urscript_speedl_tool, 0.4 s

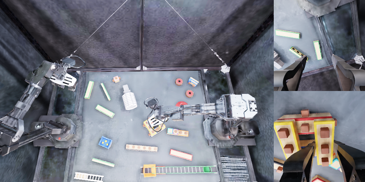R 114 1006 234, 0 100 2, 86 -1 51, 31. L -385 820 377, 0 100 0, -94 0 34, 56. Camera 1056, -2 92 40, 100 2 0

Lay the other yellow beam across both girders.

speedl(in_tool([-0.004, 0.005, 0.024, 0.01, 0.02, 0.00]), a=5) # right
rq_move(255) # right
speedl(in_tool([0.000, 0.000, 0.000, 0.00, 0.00, 0.00]), a=5) # left
rq_move(13) # left
